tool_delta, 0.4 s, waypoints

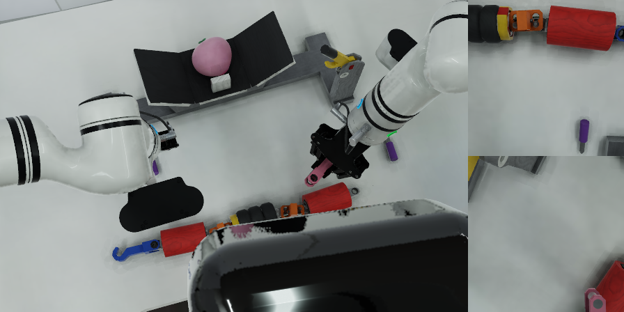R 133 816 308, -28 96 -4, 73 19 -65, 13. L -124 804 332, -3 94 35, -95 8 -29, 26. Camera 922, 0 93 37, 100 0 0

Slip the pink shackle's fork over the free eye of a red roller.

R535537507488520524487 L494506512492496502501
